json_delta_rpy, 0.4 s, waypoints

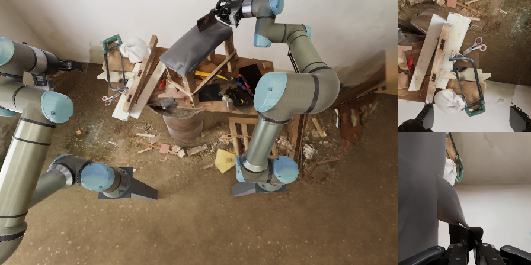R 738 -126 394, 48 75 -46, 25 39 89, 10. L 378 458 445, 51 -1 -86, 0 100 -1, 88. Camera -152 -13 1092, 36 -2 -93, -4 -100 1

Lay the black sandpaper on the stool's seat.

{"right": {"position": {"x": -3.3, "y": -5.6, "z": -16.3}, "rotation": {"roll": 0.3, "pitch": -0.5, "yaw": -0.1}, "grip": 0.00}}
